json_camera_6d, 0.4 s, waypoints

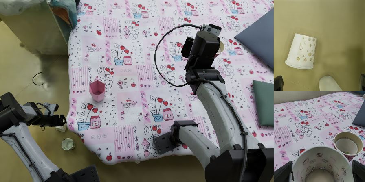R 253 -188 619, 38 -61 69, 91 39 -16, 71. L -491 188 968, 10 23 97, 99 -6 -9, 92. Camera 1161, 8 -41 -91
{"right": {"position": [0.253, -0.188, 0.619], "rotation": [0.171, -0.687, -0.706, 0.909, 0.387, -0.157], "gripper": 0.071}, "left": {"position": [-0.491, 0.188, 0.968], "rotation": [-0.039, -0.971, 0.237, 0.994, -0.063, -0.092], "gripper": 0.092}}

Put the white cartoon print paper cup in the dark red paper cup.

{"right": {"position": [0.254, -0.188, 0.617], "rotation": [0.172, -0.681, -0.712, 0.908, 0.389, -0.153], "gripper": 0.069}, "left": {"position": [-0.506, 0.204, 0.994], "rotation": [0.138, -0.953, 0.271, 0.990, 0.130, -0.048], "gripper": 0.092}}
